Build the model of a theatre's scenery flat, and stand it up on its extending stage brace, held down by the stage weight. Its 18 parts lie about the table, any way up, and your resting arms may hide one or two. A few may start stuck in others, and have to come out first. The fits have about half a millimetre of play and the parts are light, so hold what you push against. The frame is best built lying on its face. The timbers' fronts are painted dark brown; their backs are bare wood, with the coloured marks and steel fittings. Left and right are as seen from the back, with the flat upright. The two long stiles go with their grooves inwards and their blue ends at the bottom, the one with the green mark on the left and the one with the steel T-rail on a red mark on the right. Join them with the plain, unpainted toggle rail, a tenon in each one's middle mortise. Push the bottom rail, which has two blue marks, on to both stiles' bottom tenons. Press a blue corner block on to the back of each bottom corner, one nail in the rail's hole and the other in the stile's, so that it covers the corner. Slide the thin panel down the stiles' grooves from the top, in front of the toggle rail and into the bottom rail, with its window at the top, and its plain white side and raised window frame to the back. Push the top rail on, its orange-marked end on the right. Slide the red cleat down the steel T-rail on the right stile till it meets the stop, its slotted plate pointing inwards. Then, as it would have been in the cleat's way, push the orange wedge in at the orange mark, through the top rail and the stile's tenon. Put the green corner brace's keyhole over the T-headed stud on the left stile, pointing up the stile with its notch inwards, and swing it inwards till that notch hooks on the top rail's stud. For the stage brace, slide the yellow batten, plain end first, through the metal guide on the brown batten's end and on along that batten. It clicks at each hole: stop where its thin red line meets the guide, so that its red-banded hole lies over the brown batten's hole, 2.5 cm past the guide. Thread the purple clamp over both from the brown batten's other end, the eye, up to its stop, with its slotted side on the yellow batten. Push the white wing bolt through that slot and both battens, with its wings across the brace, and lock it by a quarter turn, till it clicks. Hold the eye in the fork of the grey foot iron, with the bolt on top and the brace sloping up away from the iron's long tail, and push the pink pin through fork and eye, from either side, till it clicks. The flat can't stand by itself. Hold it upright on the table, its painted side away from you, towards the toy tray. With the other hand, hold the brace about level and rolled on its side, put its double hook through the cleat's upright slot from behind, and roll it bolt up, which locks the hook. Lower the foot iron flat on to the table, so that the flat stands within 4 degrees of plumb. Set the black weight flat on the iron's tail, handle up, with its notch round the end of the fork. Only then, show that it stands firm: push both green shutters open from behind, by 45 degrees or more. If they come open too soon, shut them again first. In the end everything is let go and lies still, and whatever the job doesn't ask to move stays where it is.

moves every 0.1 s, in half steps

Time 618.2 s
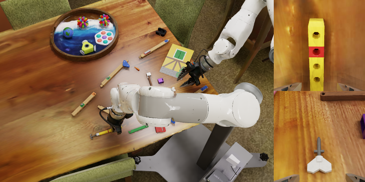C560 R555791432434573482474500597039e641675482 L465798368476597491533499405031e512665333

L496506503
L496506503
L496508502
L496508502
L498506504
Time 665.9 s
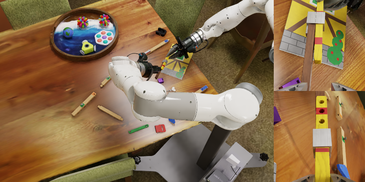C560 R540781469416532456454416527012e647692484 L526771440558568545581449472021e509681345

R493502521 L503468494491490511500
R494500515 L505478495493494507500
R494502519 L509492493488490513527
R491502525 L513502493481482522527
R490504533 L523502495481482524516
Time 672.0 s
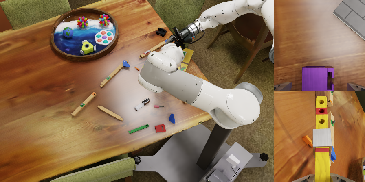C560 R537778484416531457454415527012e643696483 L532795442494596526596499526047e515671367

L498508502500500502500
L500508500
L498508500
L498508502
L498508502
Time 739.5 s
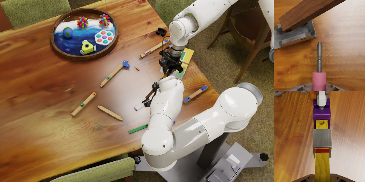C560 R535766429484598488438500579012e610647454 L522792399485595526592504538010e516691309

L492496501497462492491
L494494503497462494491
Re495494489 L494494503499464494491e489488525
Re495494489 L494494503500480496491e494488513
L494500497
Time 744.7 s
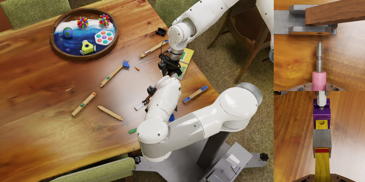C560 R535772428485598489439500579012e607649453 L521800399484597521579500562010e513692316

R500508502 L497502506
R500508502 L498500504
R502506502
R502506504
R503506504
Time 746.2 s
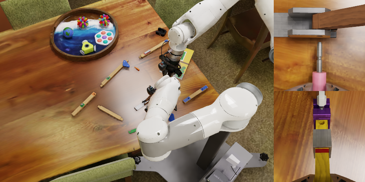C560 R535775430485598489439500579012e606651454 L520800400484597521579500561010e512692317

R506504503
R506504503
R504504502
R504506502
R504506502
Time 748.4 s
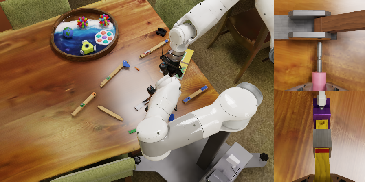C560 R536776430485598489439499579012e606651454 L520800400484596521579500561010e512692317

hold
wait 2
L500500502
L498500504
L496500503
L495500505
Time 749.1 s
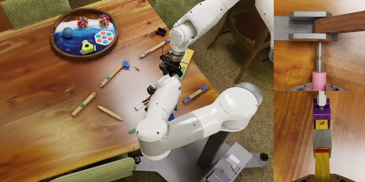C560 R536776430484598489439499579012e606651454 L520801400483596521579501561010e512692318

L497498508
L497498506
L498498504
L497498506
L495498505
L495496507
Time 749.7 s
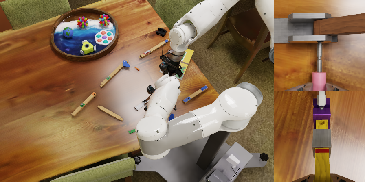C560 R536776430484598489439499579012e606651454 L520801401484597520579501561010e512693319

L495496505
L495496507
L495498509
L495498507
L497496506
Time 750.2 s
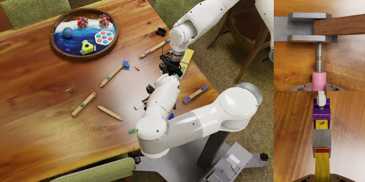C560 R536776430484598489439499579012e607651454 L519801402484597520579501561010e512693319

L497496506
L497496506
L497496506
L498496504
L500500500
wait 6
L502500496
L503500494500502498491
L503500494
L503500492
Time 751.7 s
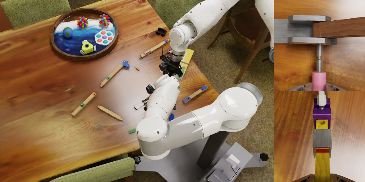C560 R536776430484598488439499579012e607651454 L519801402484596522580500560010e512692318

L505500491498504500491
L503500494
hold
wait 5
L500500500
L498500502
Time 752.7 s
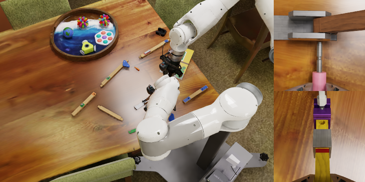C560 R536776430484598489439499579012e607651454 L519801401485597521581500559010e512692318

L497500506
L497500508
L497498506
L498498504
L500498504
L497498506
L497498506
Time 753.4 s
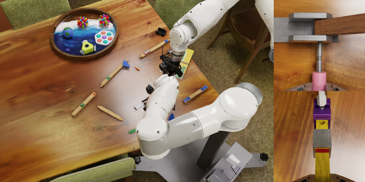C560 R536776430484598489439499579012e607651454 L519801401485597521581500559010e512692318

L497498508
L497498508
L495498507
L500500500
hold
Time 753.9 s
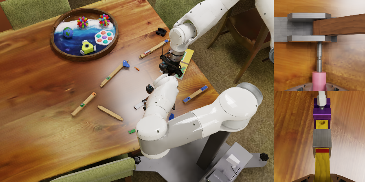C560 R536776430484598489439499579012e607651454 L519801402485597521581500559010e512692319

hold
hold
hold
L502500498
L502498496
L502498496
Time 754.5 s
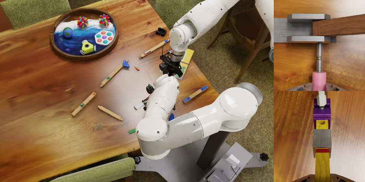C560 R536776430484598489439499579012e607651454 L519801401485597521581500559010e512692318

L503498494
L502498496
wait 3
L500500500
L498500502
L498498502
L496498502500502500491
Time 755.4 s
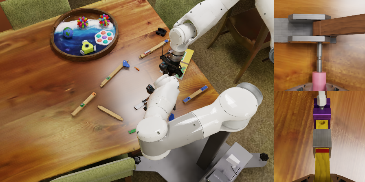C560 R536776430484598489439499579012e607651454 L519800401485597521581500559010e512692318

hold
hold
L498500504
L496500503
L497500506
L497500506
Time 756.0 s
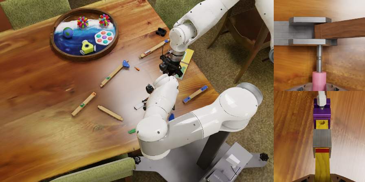C560 R536776430484598489439499579012e607651454 L519800402485597521581500558010e512692318

L497498506
L497498506
L498500504
L500500504
hold
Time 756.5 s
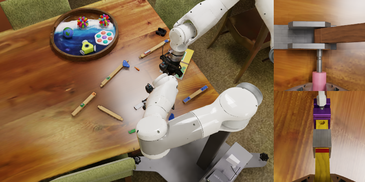C560 R536776430484598489439499579012e607651454 L518800402485597521581500558010e512692319

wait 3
L500500502
L498500504
L497502506
L495502505
L495502505
L497502506
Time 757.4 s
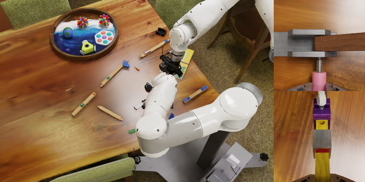C560 R536776430484598489439499579012e607651454 L517800404485596521581500558010e511692320

L497502506
L500500500
L500500500
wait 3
L500500502
L498500504
L498502504
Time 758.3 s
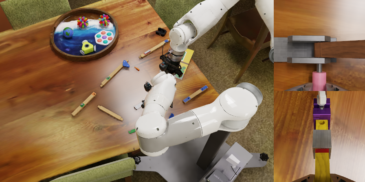C560 R536776430484598489439499579012e607651454 L516800405485597521581500558010e511692321

L498502504
L498502504
L498502504
L500500500
L500500500
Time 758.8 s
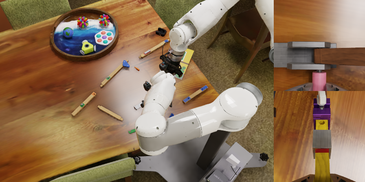C560 R536776430484598489439499579012e607651454 L516800406485596521581500558010e511692322

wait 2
L498500502
L498500504
L495500505
L495500505
L495500505
L500500500
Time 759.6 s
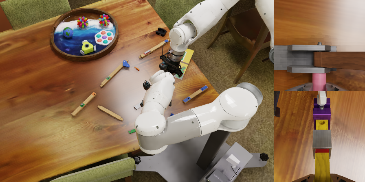C560 R536776430484598489439499579012e607651454 L515800406485597521581500558010e511692322

L500500500
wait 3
L500500500500500500514
L500500500500500500514
L500500500500500500511
hold
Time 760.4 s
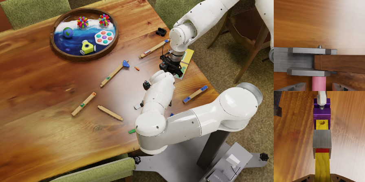C560 R536776430484598488439499579012e607651454 L515800406485597521581500558023e511692322

hold
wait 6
L502488498
L502476496
L500470496
L500480498
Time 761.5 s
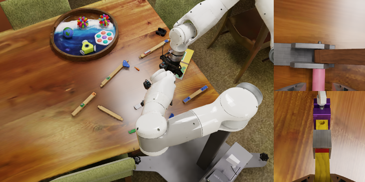C560 R536776430484598489439499579012e607651454 L516797406485597521581500558023e511691320

L500480498
L500472498
L498468500
L500468500
L500468500
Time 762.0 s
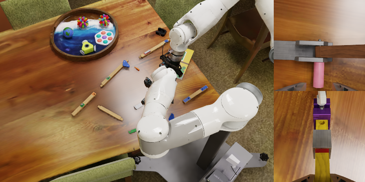C560 R536776430484598489439499579012e607650454 L517790405485597521581500558023e512689318

L500476500
R502488502 L498488502
R505476505 L498496500
R505470505 L498498500
R505470505500500502490 L498498500
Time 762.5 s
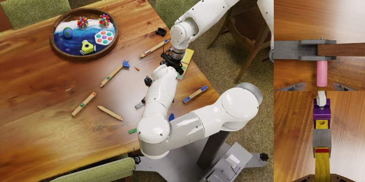C560 R537772430484598489439499579012e609648455 L517788405485597521581500558023e512688317

R504478502 L496498502
R511488507498500502490 L496496502
R519494512498498502490 L496496502
R522498521498498502490
R524502519496500502490
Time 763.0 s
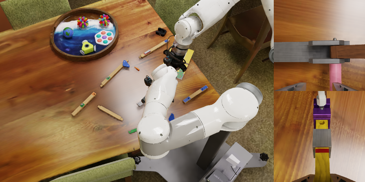C560 R540770433482597487438499579012e614646457 L516788405485597521581500558023e512688317

R526504519496500503490
R526506519 L500498500
R526506519498500502490
R522504519498500504490
R522504519
